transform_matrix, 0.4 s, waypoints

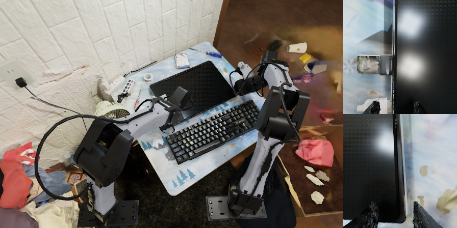R 483 -320 44, 29 33 -90, 37 -90 -22, 33. L 347 -3 44, 36 -1 -93, 40 -90 16, 33. Camera -33 7 818, 47 -2 -88, -5 -100 0
right matrix: 0.884 0.368 0.288 0.483 0.269 -0.905 0.331 -0.320 0.382 -0.215 -0.899 0.044; gripper: 0.033
left matrix: 0.846 0.398 0.356 0.347 0.430 -0.903 -0.014 -0.003 0.316 0.164 -0.935 0.044; gripper: 0.033

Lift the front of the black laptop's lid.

right matrix: 0.890 0.376 0.257 0.478 0.284 -0.899 0.333 -0.302 0.356 -0.223 -0.908 0.024; gripper: 0.032
left matrix: 0.851 0.409 0.330 0.345 0.438 -0.899 -0.014 -0.014 0.291 0.157 -0.944 0.029; gripper: 0.032
